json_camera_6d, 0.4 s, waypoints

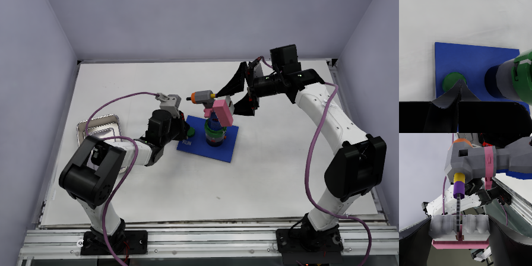R 75 -91 829, -92 12 37, 36 64 68, 70. L -45 -26 1049, 46 -47 76, 87 7 -48, 0. Camera 969, 1 -50 -87
{"right": {"position": [0.075, -0.091, 0.829], "rotation": [0.160, -0.758, 0.632, 0.358, 0.642, 0.679], "gripper": 0.070}, "left": {"position": [-0.045, -0.026, 1.049], "rotation": [-0.168, -0.881, -0.442, 0.874, 0.073, -0.480], "gripper": 0.000}}

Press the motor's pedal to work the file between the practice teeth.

{"right": {"position": [0.077, -0.098, 0.834], "rotation": [0.155, -0.760, 0.631, 0.362, 0.638, 0.680], "gripper": 0.029}, "left": {"position": [-0.045, -0.026, 1.049], "rotation": [-0.168, -0.881, -0.442, 0.874, 0.073, -0.480], "gripper": 0.000}}
